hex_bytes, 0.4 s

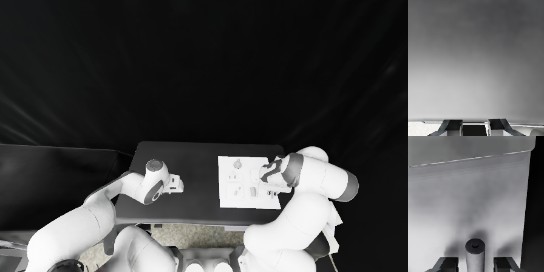R 462 1069 432, -5 91 -40, 99 0 -14, 29. L -199 888 364, 0 100 0, 100 0 2, 21. Camera 1089, 1 75 66, 100 -1 0

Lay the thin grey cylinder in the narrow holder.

8058058058008008009EE800800800800800800B7E
